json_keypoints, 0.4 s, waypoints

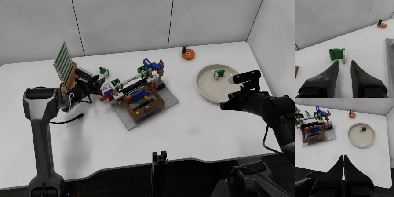R 199 -271 300, 68 16 -71, 21 -98 -2, 0. L 520 165 39, 75 -57 -34, -61 -79 -1, 23. Camera -291 43 1039, 57 -6 -82, -10 -99 0
{"right": {"points": [116.5, -290.1, 385.2, 196.6, -261.5, 300.0, 200.7, -281.0, 299.6]}, "left": {"points": [430.8, 233.3, 80.3, 507.3, 147.8, 39.3, 533.3, 181.5, 39.5]}}

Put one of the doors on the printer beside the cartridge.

{"right": {"points": [116.3, -290.0, 385.0, 196.4, -261.5, 299.7, 200.5, -281.0, 299.4]}, "left": {"points": [451.2, 220.7, 78.1, 528.4, 135.3, 38.1, 554.5, 170.0, 38.0]}}
